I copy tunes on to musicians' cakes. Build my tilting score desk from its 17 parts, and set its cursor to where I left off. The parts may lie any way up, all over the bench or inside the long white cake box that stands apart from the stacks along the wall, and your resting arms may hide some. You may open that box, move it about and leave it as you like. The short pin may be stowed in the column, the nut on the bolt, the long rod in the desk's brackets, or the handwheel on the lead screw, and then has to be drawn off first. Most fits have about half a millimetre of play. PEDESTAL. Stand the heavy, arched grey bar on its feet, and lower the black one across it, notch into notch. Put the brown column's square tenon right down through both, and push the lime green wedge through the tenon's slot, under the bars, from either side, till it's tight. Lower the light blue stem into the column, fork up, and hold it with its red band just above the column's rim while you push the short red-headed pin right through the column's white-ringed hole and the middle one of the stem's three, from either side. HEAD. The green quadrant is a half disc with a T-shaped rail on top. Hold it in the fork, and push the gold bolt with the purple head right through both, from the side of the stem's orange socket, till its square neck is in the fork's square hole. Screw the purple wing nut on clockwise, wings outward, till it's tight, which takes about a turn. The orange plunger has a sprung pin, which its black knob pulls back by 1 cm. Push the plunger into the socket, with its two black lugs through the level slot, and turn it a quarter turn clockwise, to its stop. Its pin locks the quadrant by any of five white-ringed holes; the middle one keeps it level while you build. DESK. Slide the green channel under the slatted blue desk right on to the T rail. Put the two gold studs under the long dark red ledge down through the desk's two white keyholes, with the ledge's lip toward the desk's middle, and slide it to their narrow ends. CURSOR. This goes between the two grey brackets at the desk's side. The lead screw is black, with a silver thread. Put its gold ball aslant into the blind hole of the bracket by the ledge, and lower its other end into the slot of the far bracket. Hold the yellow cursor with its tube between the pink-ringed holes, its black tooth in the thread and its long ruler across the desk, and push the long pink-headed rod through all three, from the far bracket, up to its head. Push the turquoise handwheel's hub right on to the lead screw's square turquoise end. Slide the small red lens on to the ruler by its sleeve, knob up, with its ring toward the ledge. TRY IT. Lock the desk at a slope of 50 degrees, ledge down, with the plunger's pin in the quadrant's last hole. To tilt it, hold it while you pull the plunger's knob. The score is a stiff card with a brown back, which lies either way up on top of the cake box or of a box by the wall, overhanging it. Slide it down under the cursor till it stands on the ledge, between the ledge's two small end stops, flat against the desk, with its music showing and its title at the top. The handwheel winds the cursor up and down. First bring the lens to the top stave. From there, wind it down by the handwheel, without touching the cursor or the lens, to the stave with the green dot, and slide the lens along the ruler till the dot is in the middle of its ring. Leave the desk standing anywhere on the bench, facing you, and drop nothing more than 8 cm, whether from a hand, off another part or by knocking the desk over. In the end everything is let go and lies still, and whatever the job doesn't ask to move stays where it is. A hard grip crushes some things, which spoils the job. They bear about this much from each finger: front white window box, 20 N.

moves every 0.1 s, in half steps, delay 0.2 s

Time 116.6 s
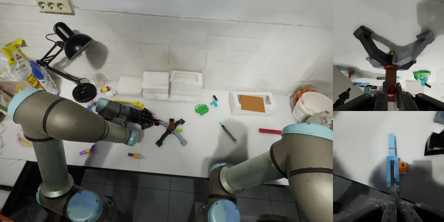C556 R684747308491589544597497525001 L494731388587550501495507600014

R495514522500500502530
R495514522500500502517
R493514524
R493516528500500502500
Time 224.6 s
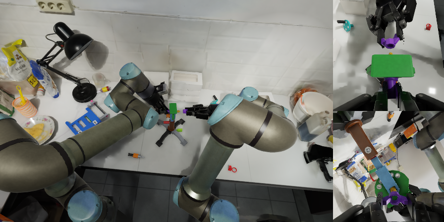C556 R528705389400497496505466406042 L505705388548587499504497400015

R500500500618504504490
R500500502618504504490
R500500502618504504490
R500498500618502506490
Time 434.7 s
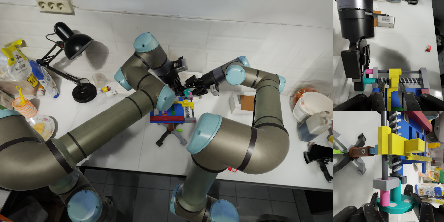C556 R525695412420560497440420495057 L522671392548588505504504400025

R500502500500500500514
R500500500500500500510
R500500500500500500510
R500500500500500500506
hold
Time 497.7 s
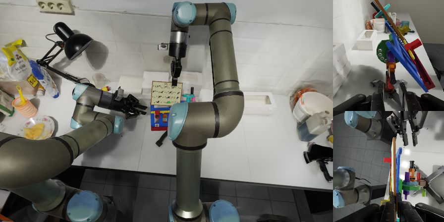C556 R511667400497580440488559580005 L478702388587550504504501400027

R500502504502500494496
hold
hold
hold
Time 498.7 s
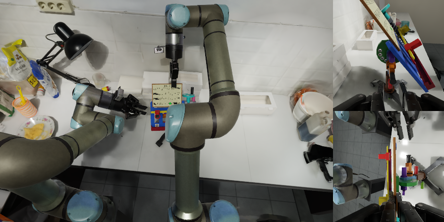C556 R511670400501581441492559580005 L478702388587550504504501400027

R499522480
R499522482
R499522480
R499524480
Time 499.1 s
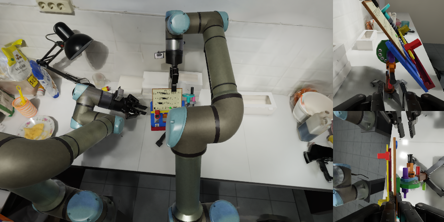C556 R512675396501581441492559580005 L478702388587550504504501400027

R499522480
R499514486
R499512488
R497514488
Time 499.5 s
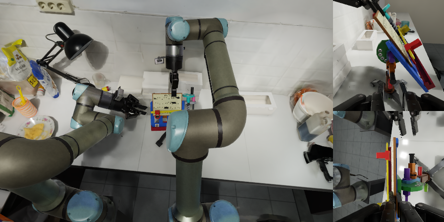C556 R512679393501581441492559580005 L478702388587550504504501400027

R497514488
R497512488
R499512488
R499512488
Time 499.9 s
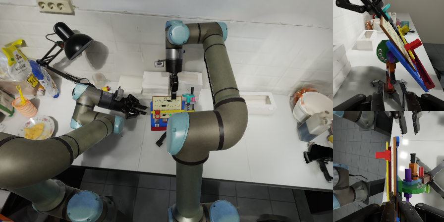C556 R512682391501581441492559580005 L478702388587550504504501400027

R500510490
R500508492
R500508492
R500508492
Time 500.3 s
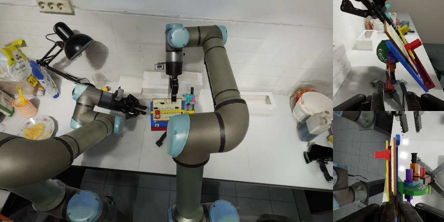C556 R512684389501581441492559580005 L478702388587550504504501400027

R498508492
R498506494
R498504494
R500504496
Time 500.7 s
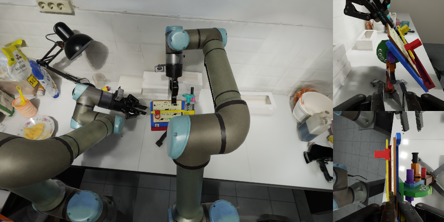C556 R512686388501581441492559580005 L478702388587550504504501400027

R500504494
R500504496
R500502494
R500502496
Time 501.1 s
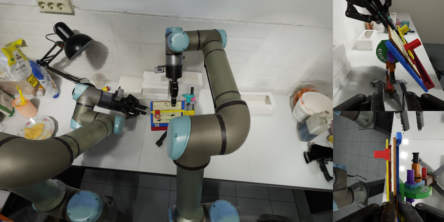C556 R512687388501581441492559580005 L478702388587550504504501400027

R500502496
R498504496
R498504496
R498504496
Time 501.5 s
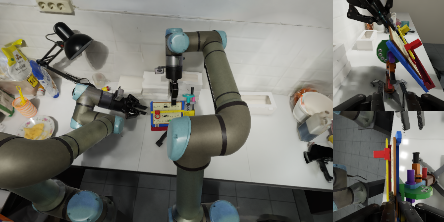C556 R512687387501581441492559580005 L478702388587550504504501400027

R500502496
R500502494500500498496
R500502494
R500502496
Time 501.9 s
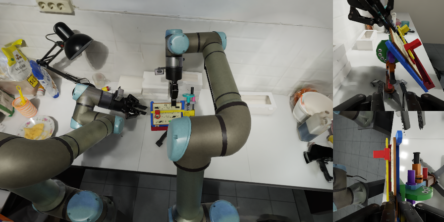C556 R512688387501581441492559580005 L478702388587550504504501400027

hold
hold
hold
hold
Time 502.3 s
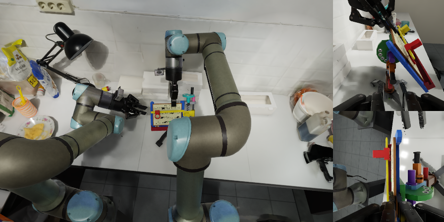C556 R512689386502581441493559580005 L478702388587550504504501400027

R498502498
R500504498
R500504496
R500504496
R500504496
R500504498
R500504498
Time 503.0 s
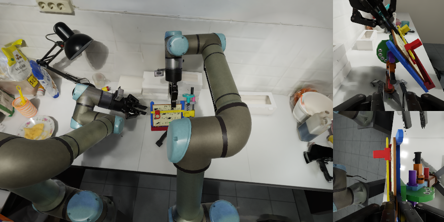C556 R512689385502581441493559580005 L478702388587550504504501400027

R500504498
hold
hold
hold
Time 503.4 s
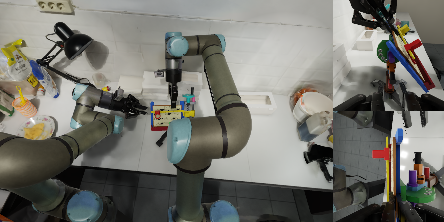C556 R512690385502581441493559580005 L478702388587550504504501400027

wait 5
R500500500500500500514
R500500500500500500507
R500500500500500500507
hold
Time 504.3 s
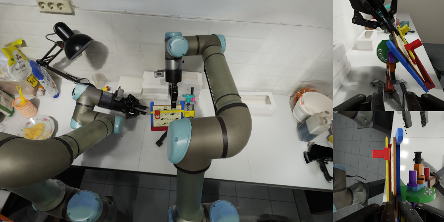C556 R512690385502581441493559580015 L478702388587550504504501400027

hold
hold
R500494506
R500488510
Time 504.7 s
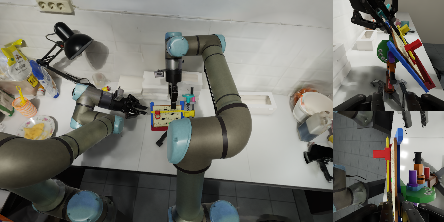C556 R512690385502581441493559580011 L478702388587550504504501400027

R499476518
R499470522
R499436530
R500408532
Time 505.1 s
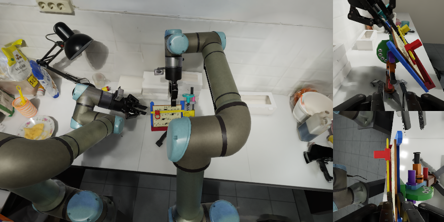C556 R511686388502581441493559580011 L478702388587550504504501400027

R501430522
R502474510
R502504500
hold
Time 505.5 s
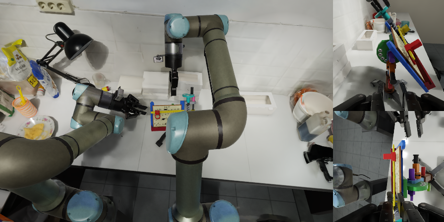C556 R511675391502581441493559580011 L478702388587550504504501400027

hold
R502474500
R502450500
R500432500
R500434500
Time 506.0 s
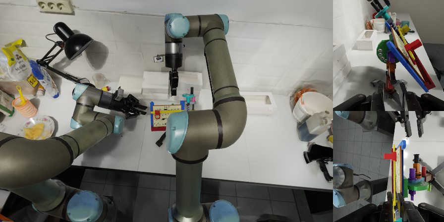C556 R511670391502581441493559580011 L478702388587550504504501400027

R500458500
R500484500
hold
hold
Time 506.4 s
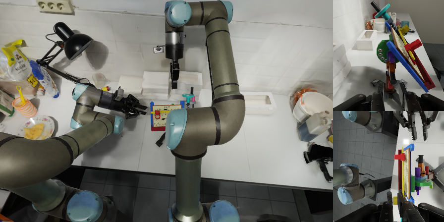C556 R511662391502581441493559580011 L478702388587550504504501400027

R516502509502514502500
R561508527506548504500
R618512544512588505500
R655512548512610505500
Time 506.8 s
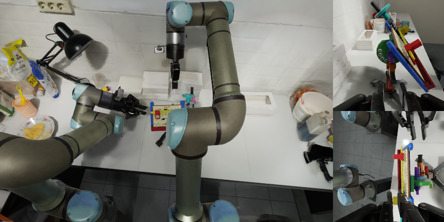C556 R515663393495581442500558581011 L478702388587550504504501400027

R652510543512606507500
R609506527508576506500
R553502511504536504500
R512498501500508500500
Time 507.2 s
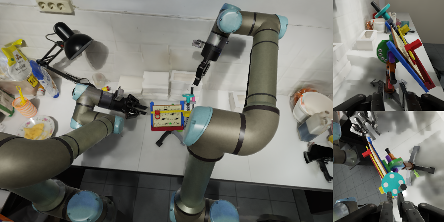C556 R541665401460584463548553569011 L478702388587550504504501400027

hold
hold
hold
hold
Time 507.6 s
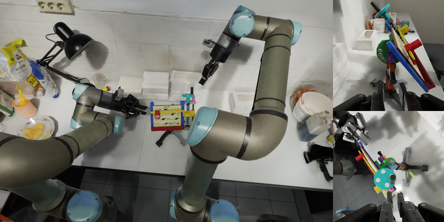C556 R543665401459584465551553568011 L478702388587550504504501400027

R490508500500500502518
R480516503500500502518
R474522503500500502518
R478514501502500500505
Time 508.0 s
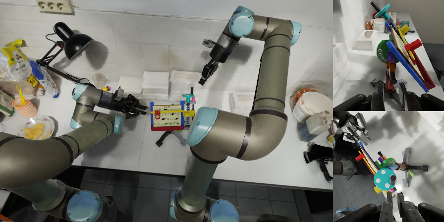C556 R542667402458584465550554568024 L478702388587550504504501400027

R482514499
R482512501
R482514501
R482512501
